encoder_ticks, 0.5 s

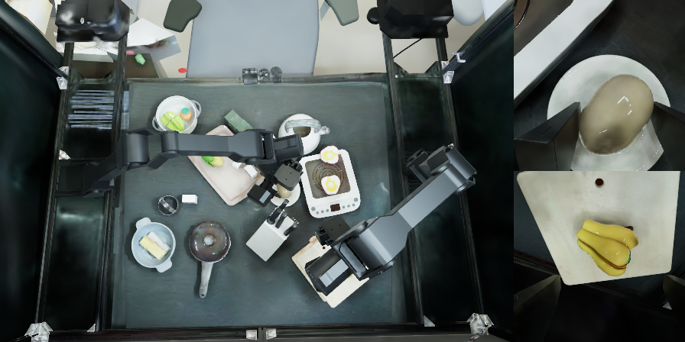R joints 42 110 114 -90 -15 102, -248 -182 200, -25 -9 -96, 39 -92 -2, 73. L joints -4 132 103 -40 24 38, -35 -68 32, -38 -37 -85, -77 64 7, 46. Camera -189 17 1000, 21 -1 -98, -5 -100 0
2530,3304,3350,1025,1880,3213,73,2005,3547,3223,1596,2321,2477,46

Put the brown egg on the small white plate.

2530,3304,3350,1025,1880,3213,74,2004,3546,3220,1600,2320,2476,60
